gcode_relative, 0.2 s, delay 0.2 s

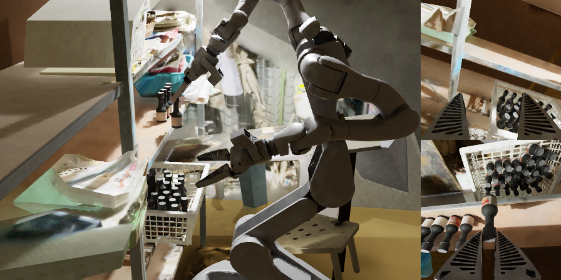R 508 -151 137, 62 -8 -78, 11 99 -1, 26. L 349 252 2, 92 -2 -39, 11 -94 31, 119. Camera 113 1715 652, 13 -93 -34, -99 -14 0

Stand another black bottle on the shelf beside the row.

T1 G91 G1 X23.5 Y-12.7 Z-1.3 A0.0 B0.0 C0.0 S14.7
T2 G91 G1 X0.0 Y0.0 Z0.0 A0.0 B0.0 C0.0 S119.1
